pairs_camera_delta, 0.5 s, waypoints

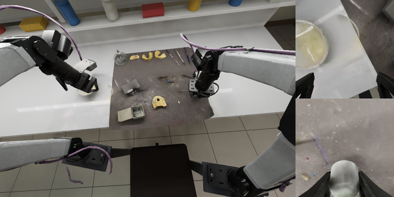R 239 -13 560, 6 47 88, 98 14 -14, 33. L -270 -57 510, 14 27 95, 91 35 -23, 79. Camera 557, -7 -42 -91

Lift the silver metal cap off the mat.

R: position x=+2 y=+6 z=+33 rotation rx=+2.2 ry=-0.8 rz=-2.1 grip=-4 | L: rotation rx=+0.0 ry=+0.0 rz=+0.0 grip=+1
